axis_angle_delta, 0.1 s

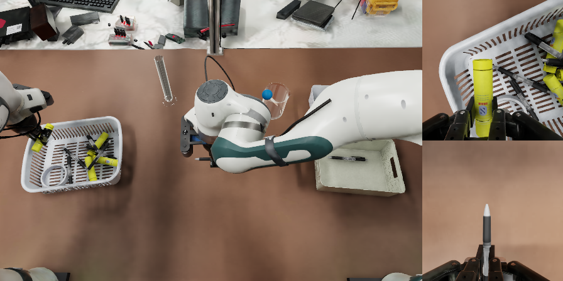R 400 6 99, 1 -2 -100, 100 2 1, 9. L 448 584 127, 3 11 -99, -21 -97 -12, 24. Camera 8 -1 937, 48 2 -88, 2 -100 -2

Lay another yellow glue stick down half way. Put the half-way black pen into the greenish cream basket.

right position: -0.2 -0.1 0.2; rotation: -0.02 0.99 0.15 0.4; gripper: 0.0
left position: -0.2 -0.1 0.2; rotation: 0.82 0.53 0.19 0.4; gripper: 0.0
